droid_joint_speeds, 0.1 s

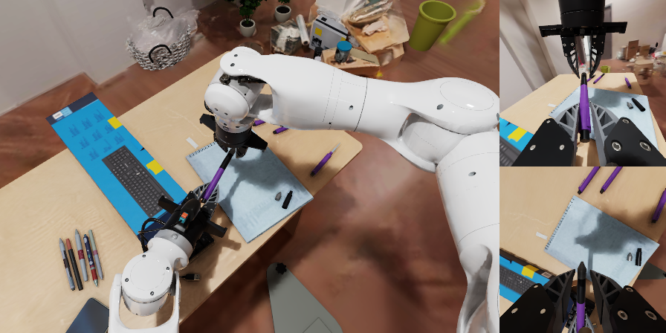R joints -15 -42 11 -85 164 -11 -81, 503 -228 146, 17 -3 -98, -89 -44 -14, 27. L joints 75 -81 -55 -89 0 14 -31, 467 -147 131, 47 -84 -27, -88 -43 -18, 14. Camera 155 2 763, 40 -34 -85, -64 -77 0

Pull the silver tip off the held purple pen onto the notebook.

[0.00, 0.00, -0.01, -0.02, -0.02, 0.00, 0.00, 0.66, 0.00, 0.00, 0.00, 0.00, 0.00, 0.00, 0.00, 1.00]
